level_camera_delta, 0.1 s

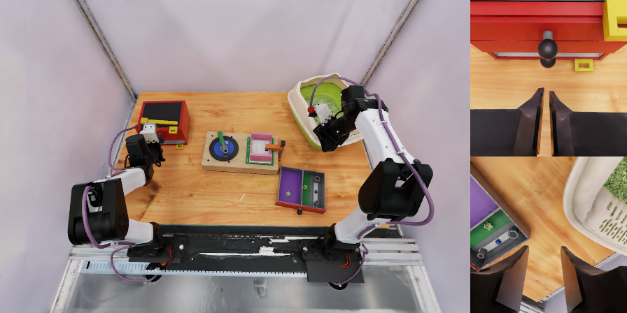R 334 702 456, -21 94 28, 70 -5 71, 37. L -329 783 493, -2 50 86, 100 0 2, 7. Camera 854, -1 86 50, 100 2 0

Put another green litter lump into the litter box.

R467545450496465505501
